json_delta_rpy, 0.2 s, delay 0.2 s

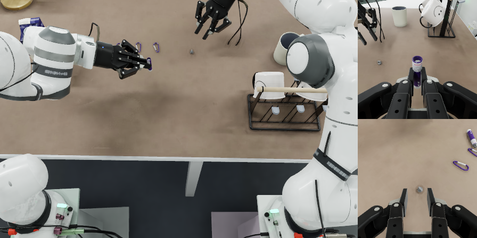R 586 -102 80, -56 49 -67, 65 76 1, 33. L 422 75 132, 6 -91 -40, -100 -6 0, 12. Camera -146 -27 998, 40 0 -91, 2 -100 1

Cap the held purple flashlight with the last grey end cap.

{"right": {"position": {"x": -0.5, "y": -0.3, "z": -0.3}}, "left": {"grip": 0.00}}
